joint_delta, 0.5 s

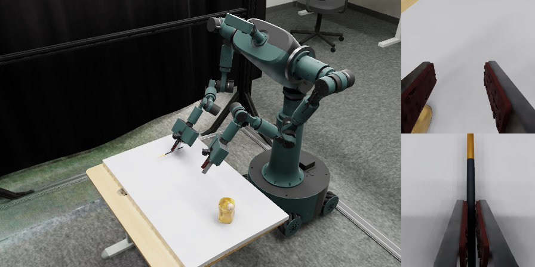R joints 152 -102 40 78 -26 -72 -126, 447 -155 31, 63 0 -77, 1 -100 0, 5. L joints -137 -117 129 -110 33 92 9, 487 174 149, 56 -13 -82, -49 -85 -20, 35. Camera 1266 1301 1268, -46 -68 -56, -83 56 0

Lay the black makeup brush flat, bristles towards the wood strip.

R500500500500500500500495 L545493418511628400237501
